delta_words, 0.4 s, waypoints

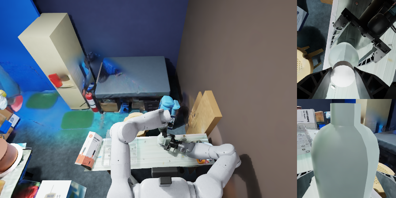R 115 1184 519, -86 25 45, 47 0 88, 82. L 110 1063 517, 9 100 4, 22 2 -97, 30. Camera 1257, 0 78 63, 100 0 0

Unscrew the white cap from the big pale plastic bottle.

R right 13 up 11 near 8 tipaway 0 open 1 L left 7 up 14 near 4 tipaway 3 cw 2 tipright 4 close 15
